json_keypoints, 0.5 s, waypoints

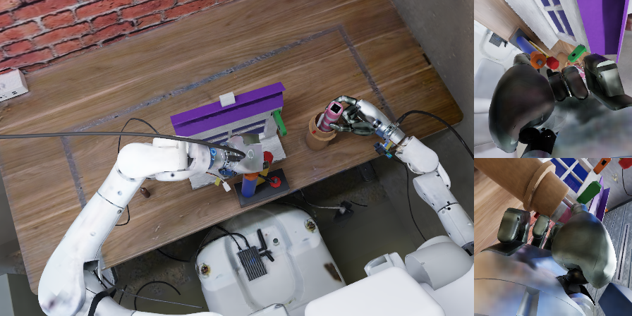R 443 -278 191, 29 94 18, -96 28 6, 34, tips 42 -140 240, 41 -189 243, 32 -140 150, 53 -143 142, 67 -149 120. L 376 26 304, 12 0 -99, 0 -100 0, 49, tips -11 137 241, -10 198 239, 4 149 142, 22 153 132, 41 163 118. Camera 101 162 1357, 28 -12 -95, -39 -92 0
{"right": {"points": [408.3, -390.6, 169.3, 468.6, -285.2, 189.0, 417.0, -270.1, 192.4], "thumb": [41.9, -140.2, 239.7], "index": [41.0, -188.7, 242.6], "middle": [31.6, -140.0, 149.9], "ring": [53.2, -143.4, 142.4], "little": [67.0, -149.0, 119.6]}, "left": {"points": [361.6, 26.1, 422.8, 376.5, -8.6, 303.8, 376.2, 60.3, 303.7], "thumb": [-10.9, 137.2, 240.7], "index": [-9.9, 197.8, 238.6], "middle": [4.1, 149.4, 142.3], "ring": [22.0, 153.2, 132.1], "little": [40.7, 162.5, 118.3]}}

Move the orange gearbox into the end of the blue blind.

{"right": {"points": [408.9, -390.1, 158.4, 481.5, -288.4, 178.3, 404.9, -266.0, 183.0], "thumb": [38.7, -129.4, 242.9], "index": [39.2, -196.3, 244.0], "middle": [31.6, -140.1, 149.8]}, "left": {"points": [404.1, 96.8, 422.2, 416.2, 62.3, 303.0, 403.0, 128.2, 301.6], "thumb": [-10.8, 137.4, 240.7], "index": [-9.8, 197.6, 238.6], "ring": [22.1, 153.1, 132.1]}}
